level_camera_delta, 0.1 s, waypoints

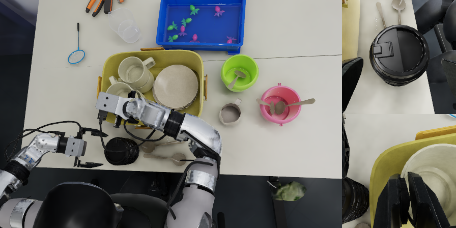R -309 707 141, -75 65 15, 20 1 98, 10. L -359 738 15, 77 62 -11, -13 -1 -99, 83. Camera 874, -18 97 16, 98 18 0

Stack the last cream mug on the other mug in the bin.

R496510507499495497490 L500501500500500500501
